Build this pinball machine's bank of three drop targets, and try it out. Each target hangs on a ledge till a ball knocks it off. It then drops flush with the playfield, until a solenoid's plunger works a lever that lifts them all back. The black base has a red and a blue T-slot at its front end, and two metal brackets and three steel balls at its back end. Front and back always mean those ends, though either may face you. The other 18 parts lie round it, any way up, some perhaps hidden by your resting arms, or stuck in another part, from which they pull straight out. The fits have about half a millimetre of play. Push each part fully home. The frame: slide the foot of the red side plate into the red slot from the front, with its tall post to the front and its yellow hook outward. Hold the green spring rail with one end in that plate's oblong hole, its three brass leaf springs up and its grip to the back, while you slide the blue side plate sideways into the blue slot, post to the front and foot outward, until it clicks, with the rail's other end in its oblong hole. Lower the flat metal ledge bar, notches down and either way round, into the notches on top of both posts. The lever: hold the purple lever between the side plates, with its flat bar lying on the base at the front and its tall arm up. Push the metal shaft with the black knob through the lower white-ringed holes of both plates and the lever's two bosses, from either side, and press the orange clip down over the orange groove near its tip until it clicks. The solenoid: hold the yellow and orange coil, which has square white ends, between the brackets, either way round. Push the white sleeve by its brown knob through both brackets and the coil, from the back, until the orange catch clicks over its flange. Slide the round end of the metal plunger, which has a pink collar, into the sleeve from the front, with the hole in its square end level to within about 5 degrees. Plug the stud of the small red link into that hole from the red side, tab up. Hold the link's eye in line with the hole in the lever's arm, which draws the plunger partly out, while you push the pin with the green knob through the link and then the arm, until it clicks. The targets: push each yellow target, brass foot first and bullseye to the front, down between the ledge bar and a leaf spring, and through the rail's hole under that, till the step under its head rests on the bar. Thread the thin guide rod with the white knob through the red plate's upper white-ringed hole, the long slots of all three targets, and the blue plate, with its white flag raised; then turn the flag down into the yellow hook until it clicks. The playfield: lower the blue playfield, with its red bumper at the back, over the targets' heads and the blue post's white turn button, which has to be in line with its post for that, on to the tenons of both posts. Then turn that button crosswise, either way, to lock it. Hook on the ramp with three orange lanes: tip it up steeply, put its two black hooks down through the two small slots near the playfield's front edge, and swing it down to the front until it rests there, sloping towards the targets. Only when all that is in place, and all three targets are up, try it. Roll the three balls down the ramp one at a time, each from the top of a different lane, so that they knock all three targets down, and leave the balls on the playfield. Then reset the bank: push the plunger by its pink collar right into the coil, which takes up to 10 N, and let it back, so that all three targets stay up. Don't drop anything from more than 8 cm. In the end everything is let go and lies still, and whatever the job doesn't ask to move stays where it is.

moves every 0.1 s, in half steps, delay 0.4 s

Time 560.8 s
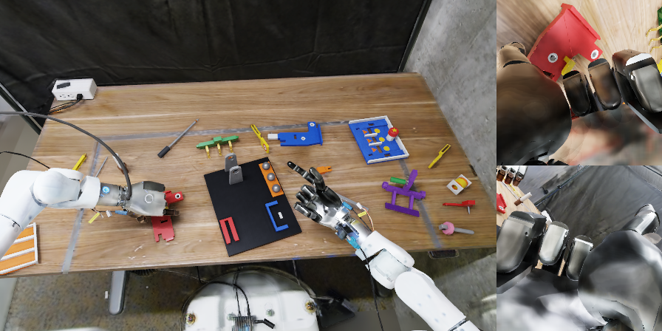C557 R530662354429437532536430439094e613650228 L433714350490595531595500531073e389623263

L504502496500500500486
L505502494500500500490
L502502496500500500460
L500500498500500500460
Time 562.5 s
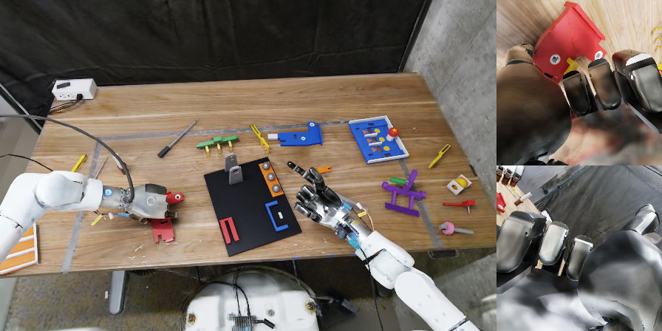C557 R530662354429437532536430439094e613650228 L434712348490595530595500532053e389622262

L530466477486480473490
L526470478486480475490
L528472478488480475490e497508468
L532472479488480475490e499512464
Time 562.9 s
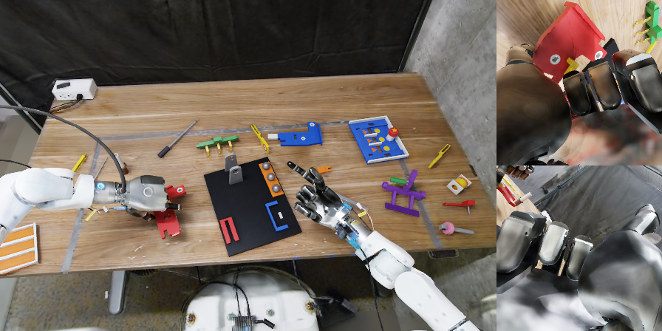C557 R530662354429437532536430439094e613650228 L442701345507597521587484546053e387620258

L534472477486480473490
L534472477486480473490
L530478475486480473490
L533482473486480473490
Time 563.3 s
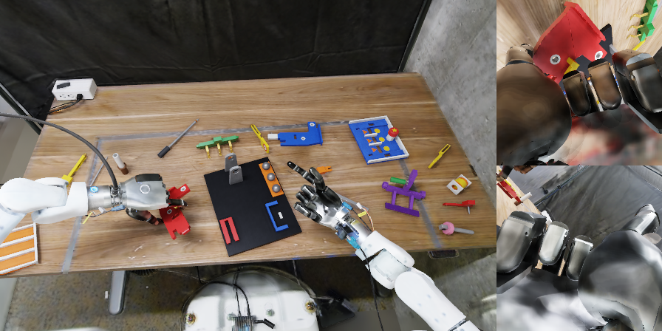C557 R530662354429437532536430439094e613650228 L448695342521597515577475559053e386620253

L535484471486480473490e504514456
L537484471486482473490e506522452
L539484473487480471490
L538484475486480473490
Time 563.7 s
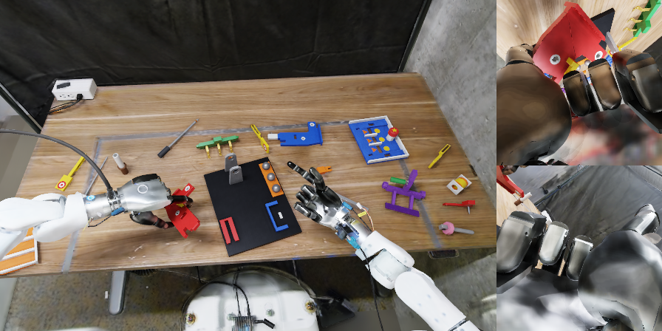C557 R530662354429437532536430439094e613650228 L456689337541591510558466574053e385621245

L539490471486482473490
L539490471486482473490e519536444
L539494473487480471490e524546438
L538488477487478469490
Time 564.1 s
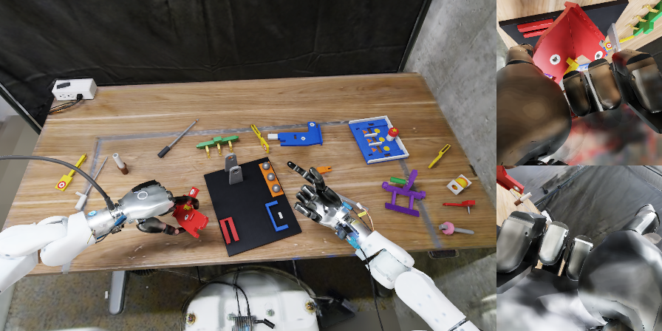C557 R530662354429437532536430439094e613650228 L462687333555583509542464583053e386623237

L538492477487478471490
L541496474487480471490
L541498474487480469490
L541500474487480469490
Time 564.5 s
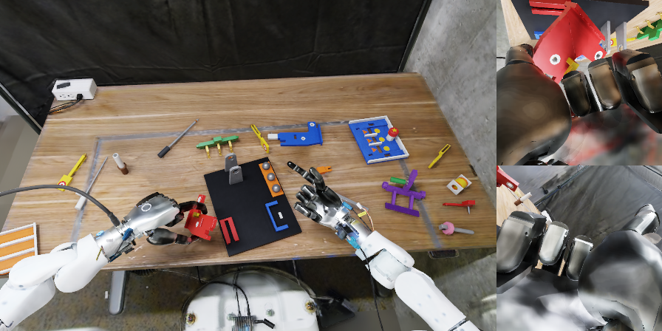C557 R530662354429437532536430439094e613650228 L470686329569572510522466591053e389629227

L543502474487480469490
L543504474485480470490
L543504474485480470490
L541504474487480469490
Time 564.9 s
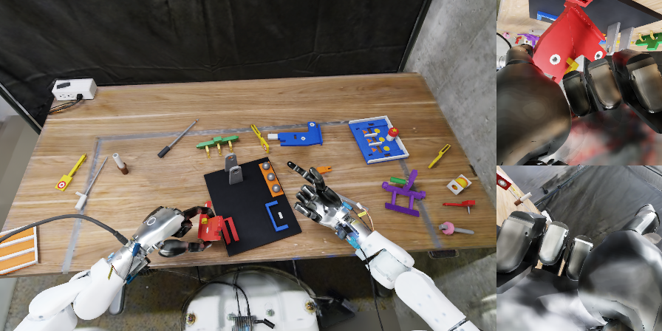C557 R530662354429437532536430439094e613650228 L478686324581556516499473596053e395634217

L540506476487478469490
L540510478485478468490
L536514479488484473490
L528518484492488481490
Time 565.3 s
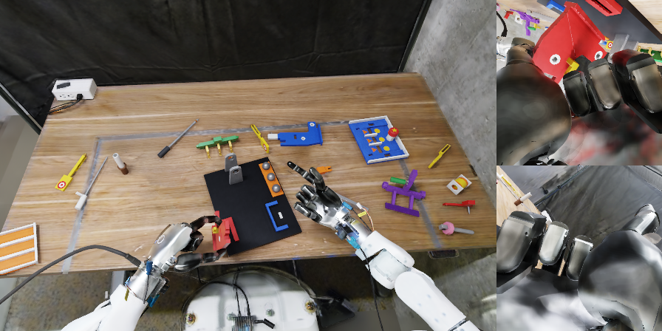C557 R530662354429437532536430439094e613650228 L485687319588542523483483597053e402640209

L517518492493490485490
L510506497497494492490
L504506500
L500508502
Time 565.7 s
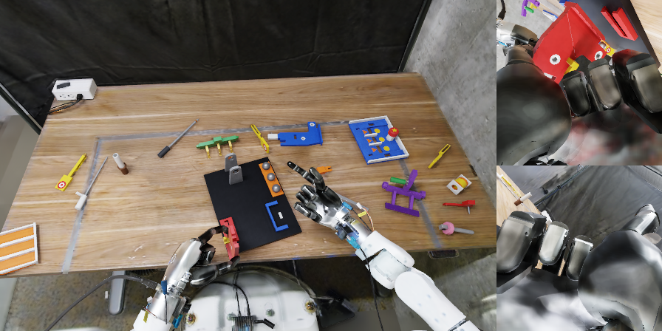C557 R530662354429437532536430439094e613650228 L491691315591529531469496595053e410645203

L502510502
L502508504
L502508504
L500508504
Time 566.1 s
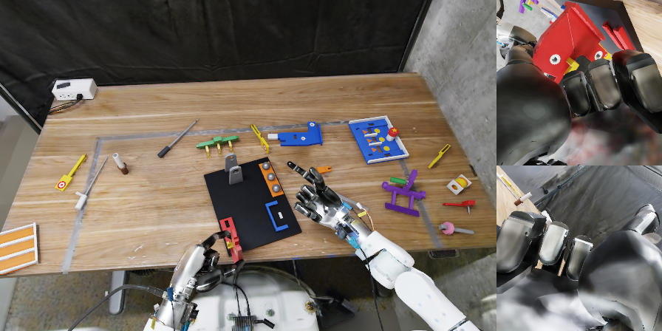C557 R530662354429437532536430439094e613650228 L492694314591527532467499594053e414647202

hold
L502496504
L502494502
L502494502
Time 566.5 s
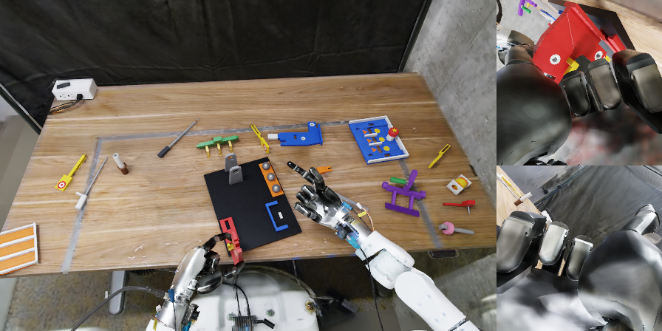C557 R530662354429437532536430439094e613650228 L492697314591527532467499594053e414648203

L500494504
L500492504
L500494502
L500496502
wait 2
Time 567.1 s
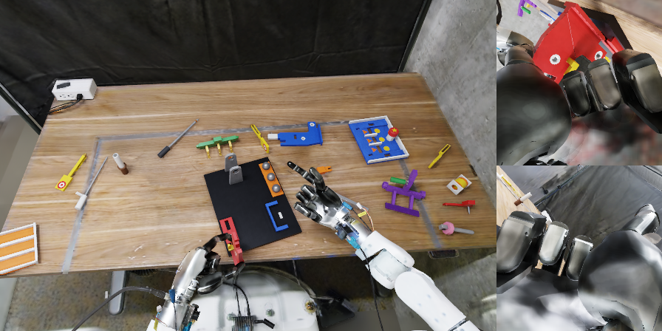C557 R530662354429437532536430439094e613650228 L492697315591527532467499594053e415649203

L502504502498502500490
L504508504496502500490
L504508502
L502506498
L500506498
L500506498
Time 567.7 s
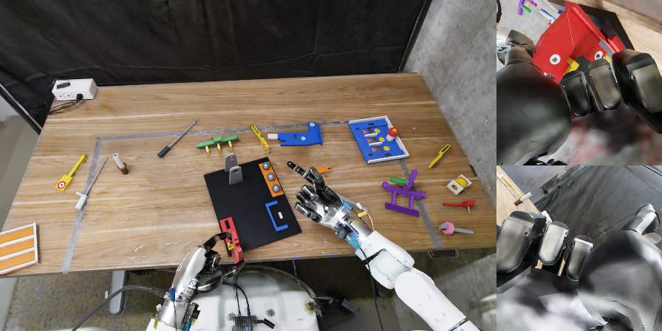C557 R530662354429437532536430439094e613650228 L493697315591526532467500594053e415649203

L500504498
hold
hold
L500508500
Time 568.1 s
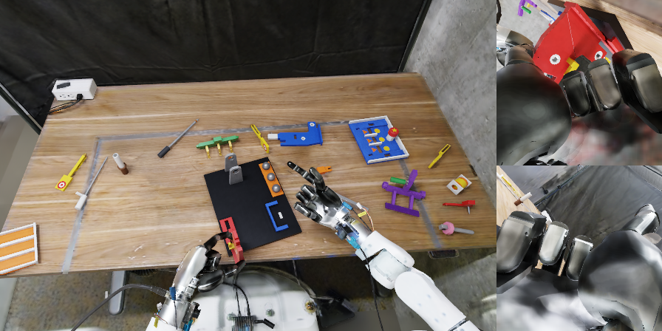C557 R530662354429437532536430439094e613650228 L493697315591527532467500594053e415649204

L500514502
L497510508
L495504514
L495502516
L497502516
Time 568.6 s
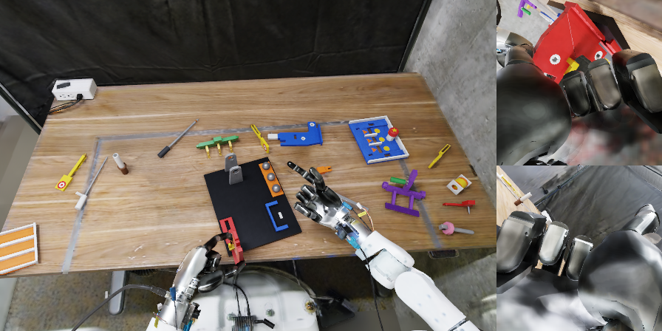C557 R530662354429437532536430439094e613650228 L493699316591527531467500595053e415649204

L497502514
L495500510
L495502510
L495502510
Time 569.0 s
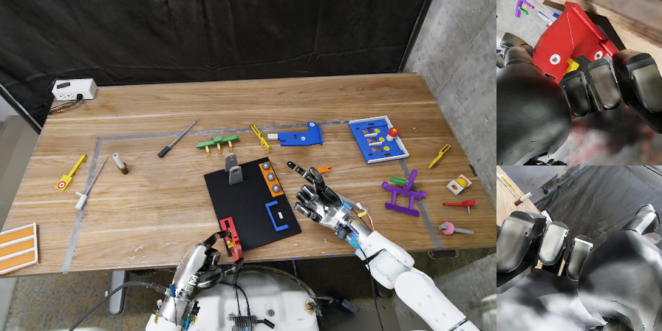C557 R530662354429437532536430439094e613650228 L492699318591527531467500595053e415650206

L495502510
L497500510
L497502506
L498502504
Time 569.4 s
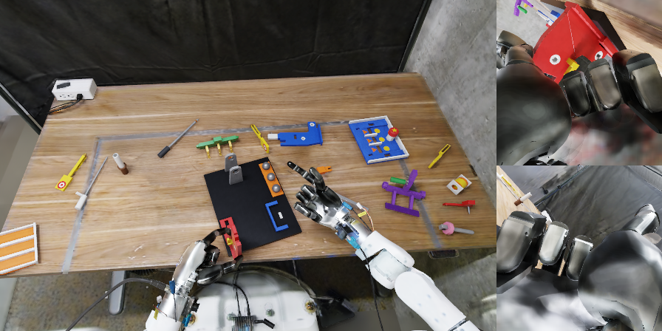C557 R530662354429437532536430439094e613650228 L491699320591527531468500595053e415651207

L498502504
L498502504
L500500500
hold
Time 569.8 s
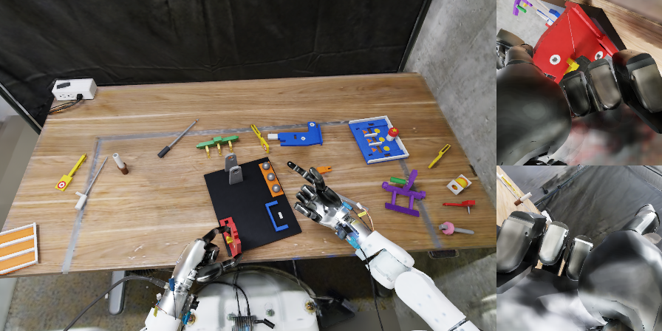C557 R530662354429437532536430439094e613650228 L491699320591527531468500595053e415651208

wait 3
L500502500500500500514
L500502500500500500509
L500502500500500500507
hold
hold
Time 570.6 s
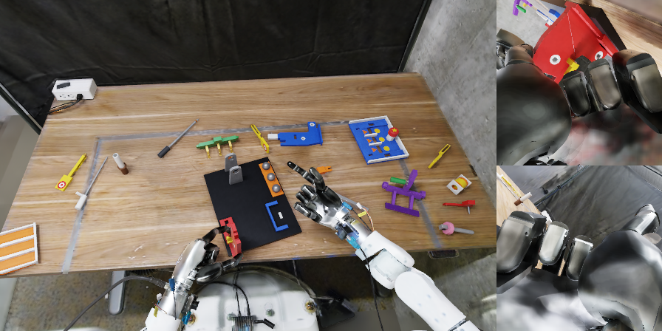C557 R530662354429437532536430439094e613650228 L491699320591527531467500595055e415651208

hold
L498500504
L497500510
L495500514
L495500516
L497502512
L495502512
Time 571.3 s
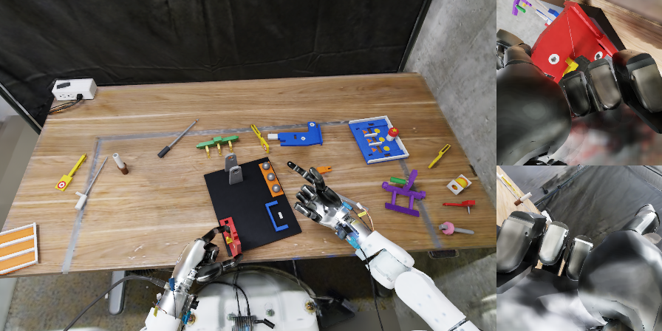C557 R530662354429437532536430439094e613650228 L491699322591527531467500595057e415652208

L495502512
L495500514
L495500516
L495500512
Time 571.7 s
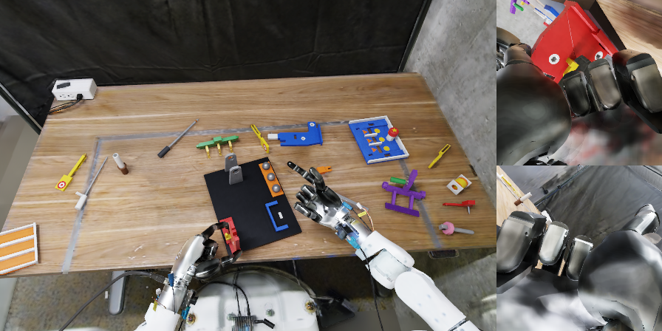C557 R530662354429437532536430439094e613650228 L490700324591527531468500595057e415652210

L495500512
L495500514
L495500516
L495500516
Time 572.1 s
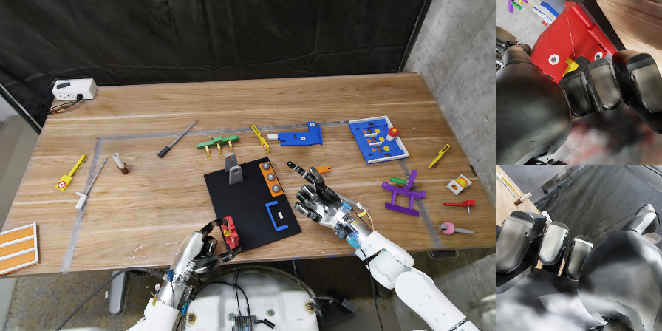C557 R530662354429437532536430439094e613650228 L489699326591527531468500595057e415653211

L495502512
L495502512
L495502512
L495500514
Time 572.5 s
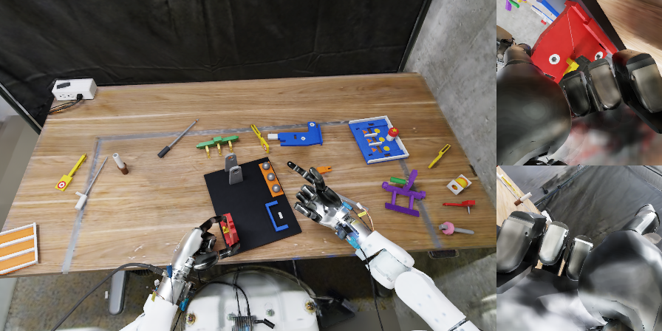C557 R530662354429437532536430439094e613650228 L488699329591527531468500595057e415653213

L495500514
L495500516
L495500514
L497500510
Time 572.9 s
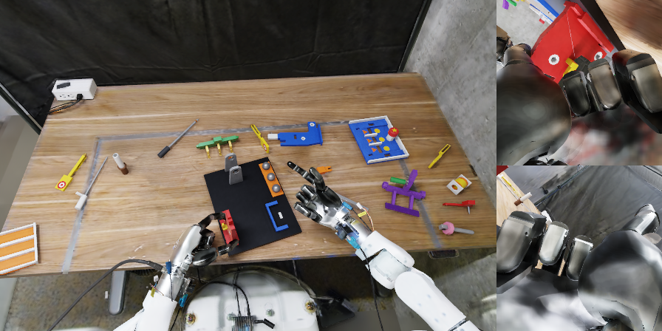C557 R530662354429437532536430439094e613650228 L488700331591527531468500595057e415654214

L497500508
L497502508
L497502506
L496502504
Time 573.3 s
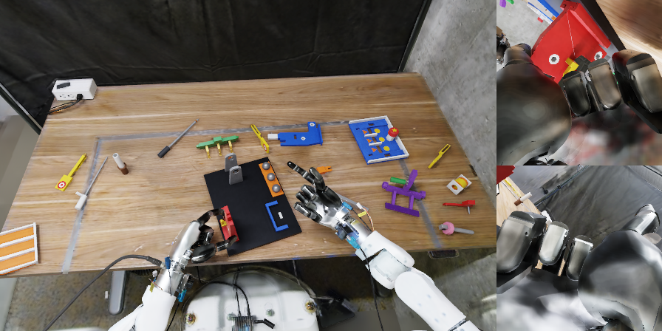C557 R530662354429437532536430439094e613650228 L487699333591527531467500595057e415654216

L500500500
hold
hold
hold
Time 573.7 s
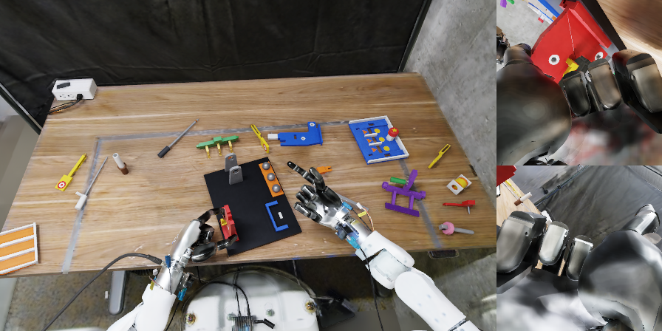C557 R530662354429437532536430439094e613650228 L487699334591527531468500595057e415655216

hold
R503508514503494486479 L475492488
R506516527507488470479 L452486475
R511514537511486465494 L439474486503504508500
R511510535511486467500 L440462502505506514500
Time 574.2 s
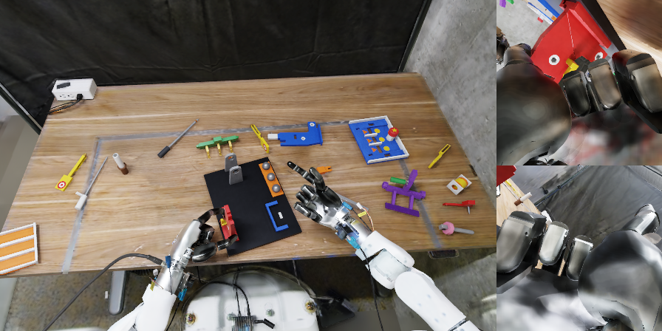C557 R530662354429437532536430439094e614649230 L487699334591527531468500595057e414654216

R508506525508492479500 L457464510503504510500
R506504525508492479500 L472466523505506516500
R504510524506490474500 L478460538506510525500
R506508525506490476500 L478454542508508523500
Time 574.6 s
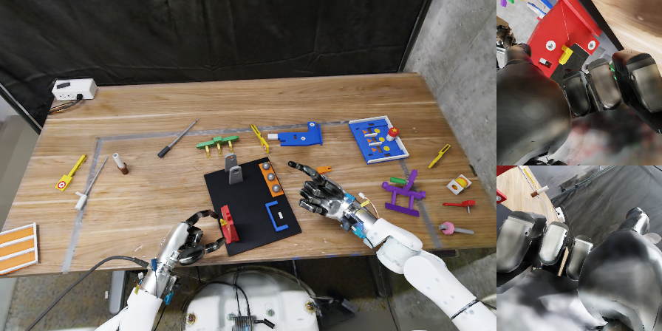C557 R531666358415452522526426438073e619647237 L477694332591530530469498595057e408649214

R508508527508490475500 L477458550510508525500
R507514533509486469500 L477468556509510531500
R507514535509484465500 L470476567511512535500
R508510539511486465500 L470490567511512535500
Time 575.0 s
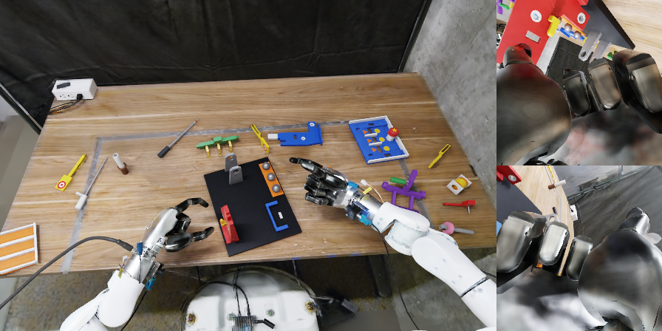C557 R532668363408465514519425436073e623643245 L472687338587541527474491596057e401643218

R507510537511486467500 L470512566509510533500
R507512535511486467500 L472528564509510531500
R504504524508492479500 L482522543506508521500
R504502522506492480500 L484524541504506518500
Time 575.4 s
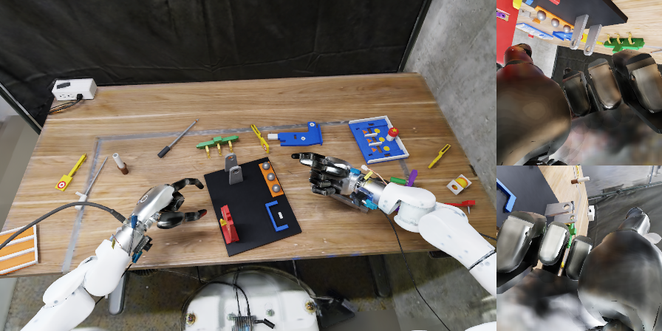C557 R534672369401490502506426432073e626637256 L466685351576561523487479597057e396640227

R504512522506490474500 L484540543506508525500
R504506524506490478500 L482538543506506521500
R503506528508488477500 L492516525503504508500
R505514533509486469500 L499502508
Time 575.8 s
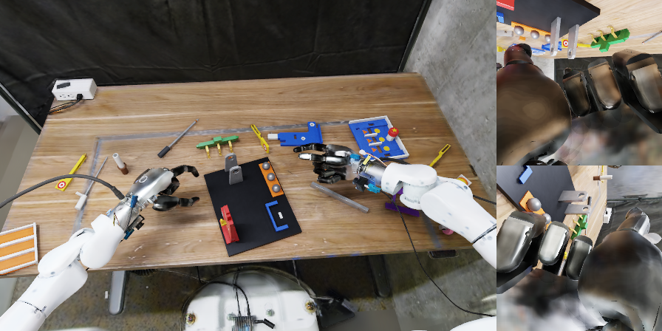C557 R535674373400505496500429430073e628633264 L462690359567571523495474596057e396640236

R506510539511486465500
R504506539511486465500
R504506539511486467500
R502506538511486467500
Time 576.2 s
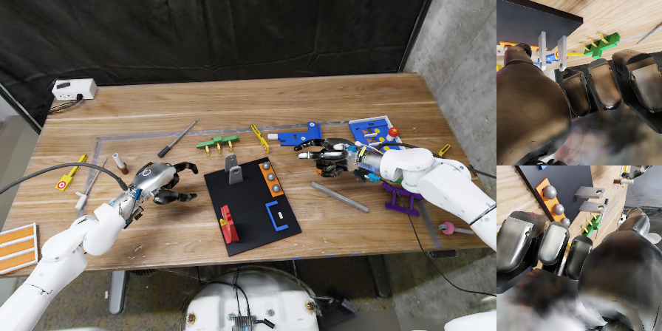C557 R536678378404525488492433426073e627630273 L460694364561576523501471596057e397642242

R498508538511484467500
R497508536509484467500
R499508536509486467500
R497506536511486467500
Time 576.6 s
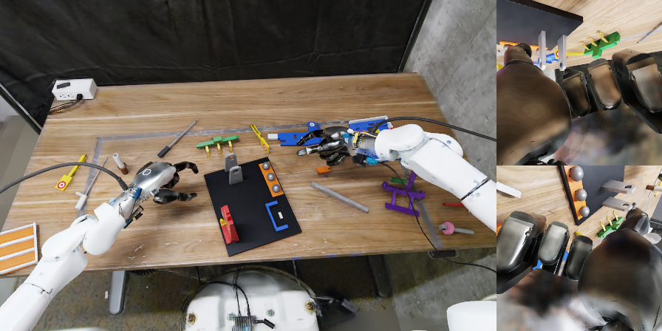C557 R539682386417552481483443419073e624627284 L460694364561576523501471596057e397642242

R497508536511484467500
R497510536509484467500
R497512536509484467500
R495512534509484467500
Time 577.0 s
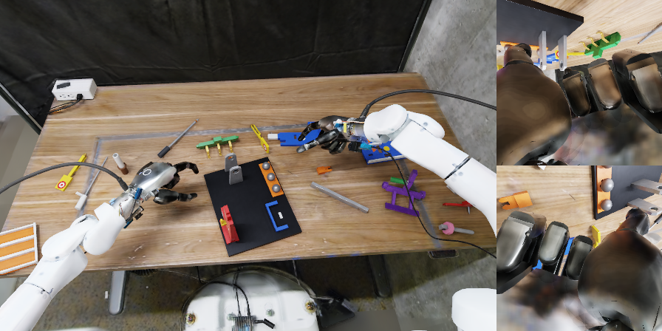C557 R540685392433570477479452415073e620624293 L460694364561576523501471596057e397642242

R495512532509484467500
R497512534509484467500
R497512534509484467500
R497514534509484467500
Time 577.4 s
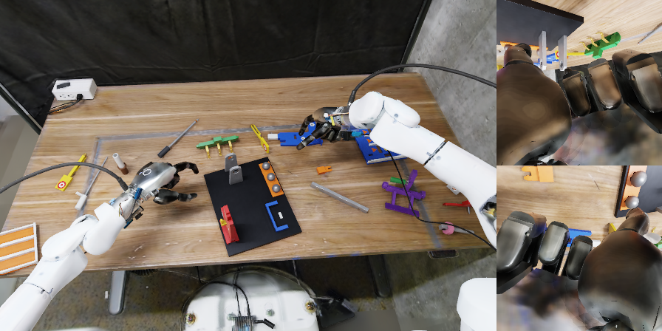C557 R541689399458588476478465409073e613621304 L460694364561576522501471596057e397642242

R495514532509484467500
R497516532509484465500
R497516532509484465500
R497516532509484467500
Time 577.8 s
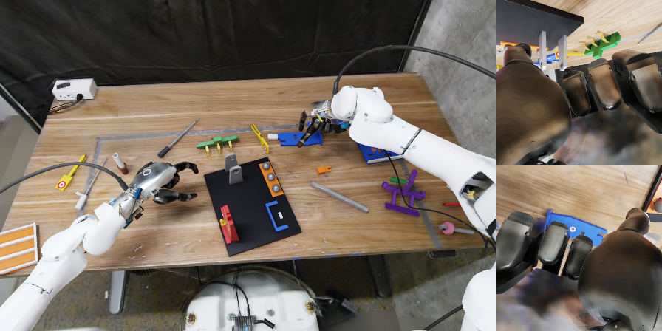C557 R543692405480596479480475405073e607618311 L460694364561576522501471596057e397642242

R497516532509484467500
R497516530509484465500
R497518530509484465500
R497518530509484465500
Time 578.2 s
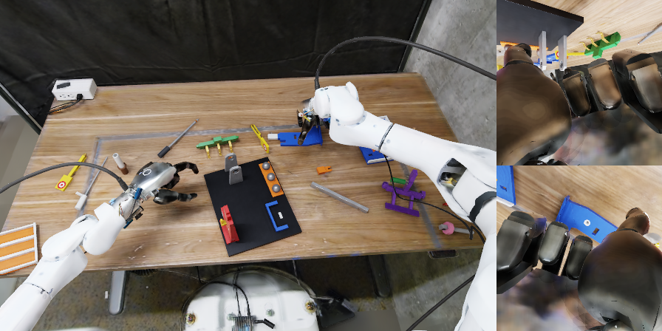C557 R544695412506599485485486402073e598616317 L460694364561576522501471596057e397642242

R499518530509484465500
R499518528507486467500
R499512516504490478500
R499512508503494490500
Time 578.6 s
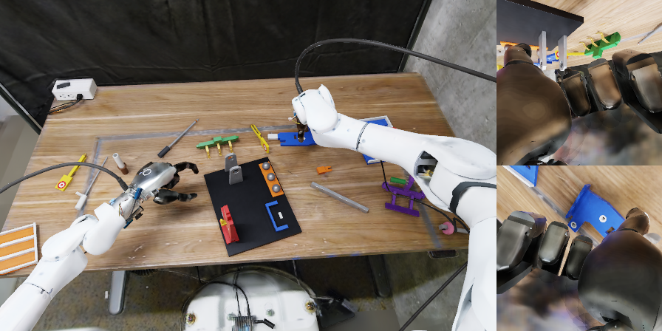C557 R545699418532595493493495400073e588616322 L460694364561576522501471596057e397641242

R505514507
R506518503500498496500
R504518500
R502516500500498496500
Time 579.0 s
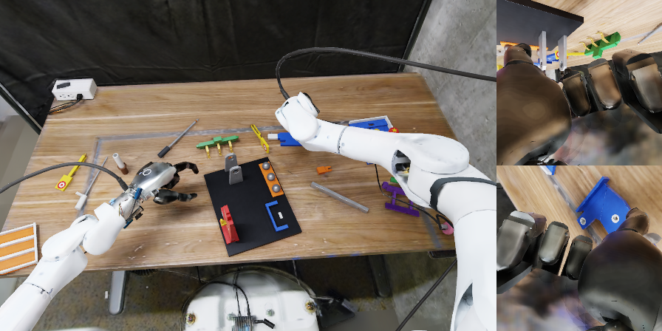C557 R546702422546589500500500400073e581616323 L460694364561576522501471596057e397641242

R504514502
R504514502500498496500
R502510500
R496506498
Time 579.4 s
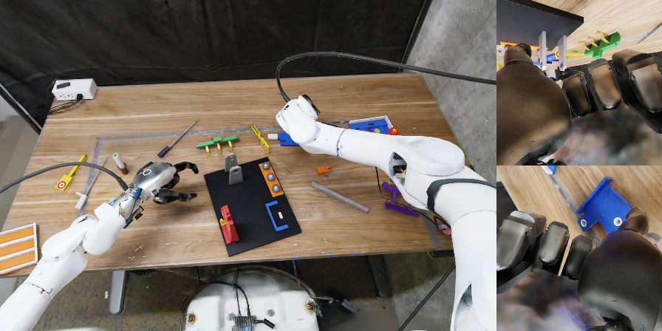C557 R547704423548588500500500400073e580618323 L460694364561576522501471596057e397641242

R494502499
R496500500
hold
hold
